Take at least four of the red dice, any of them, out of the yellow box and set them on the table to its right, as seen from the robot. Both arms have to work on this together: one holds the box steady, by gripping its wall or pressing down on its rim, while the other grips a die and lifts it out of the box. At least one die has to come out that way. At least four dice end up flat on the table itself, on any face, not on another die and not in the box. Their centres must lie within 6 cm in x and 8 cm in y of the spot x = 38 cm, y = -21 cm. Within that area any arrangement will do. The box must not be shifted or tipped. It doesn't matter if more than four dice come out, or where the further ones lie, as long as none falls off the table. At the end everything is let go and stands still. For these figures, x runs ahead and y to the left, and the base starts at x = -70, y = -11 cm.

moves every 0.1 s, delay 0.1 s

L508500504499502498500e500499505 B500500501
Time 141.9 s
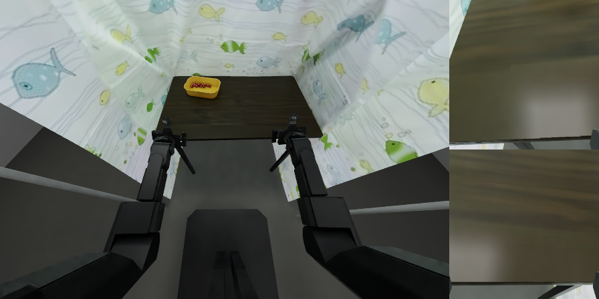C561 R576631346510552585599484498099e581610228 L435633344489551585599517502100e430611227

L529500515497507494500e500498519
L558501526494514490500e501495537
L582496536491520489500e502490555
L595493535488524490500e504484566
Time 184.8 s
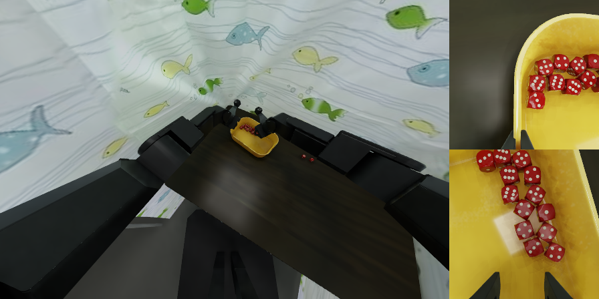C560 R546637355478590538586499551030e605570281 L519638370549581532572482433003e452575295

R501508494
R501507494
R501507494
R501507494
R501506495
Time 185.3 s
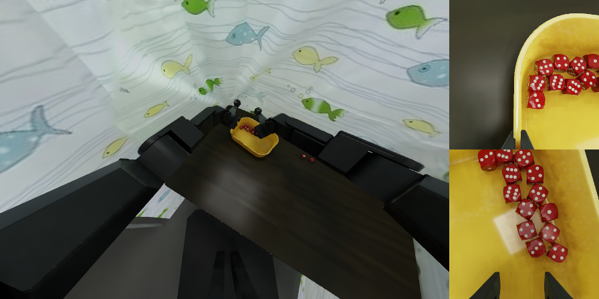C560 R546638355478590537586499552030e605570281 L519638370549581532572482433003e452575295

R501503497
hold
hold
hold
R502497504497508499475
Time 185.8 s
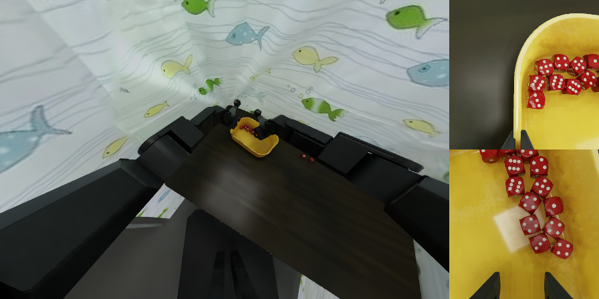C560 R546639354478590537585499552030e604571280 L519638370549581532572482433003e452575295

R504494507494516498475
R499488513494519499487
R497484516494521500505
R498485515495518500505
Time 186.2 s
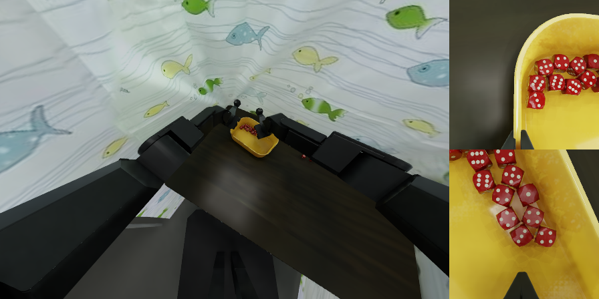C560 R549640354491595531595498531000e601572282 L519638370549581532572482433003e452575295

R500482518498513501505
R498490515500507501505
R495500510500503501505
R493503506500502501505
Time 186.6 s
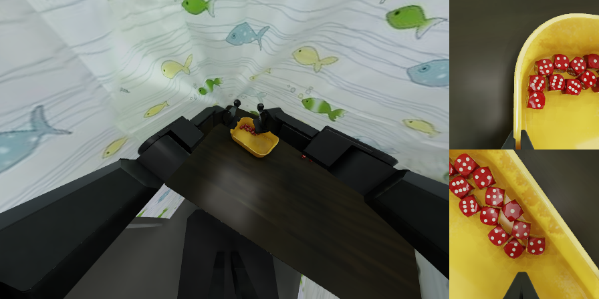C560 R548638358497596528599499517000e596572285 L519638370549581532572482433003e452575295

R494501505501501501505
R498498504501501501505
R500497503500501501505
R500496504500500501505
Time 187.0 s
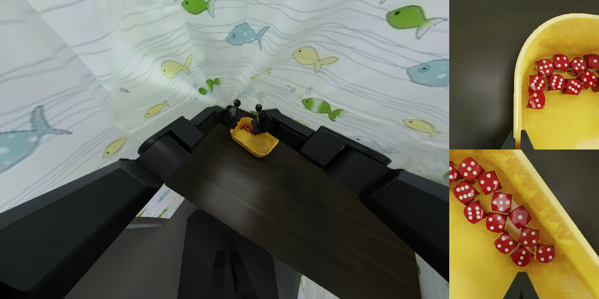C560 R546639358496596528599499516000e594573286 L519638370549581532572482433003e452575295

R500496503500500501505
R500496503500501500505
R500496503500501501505
R499496503500500501505
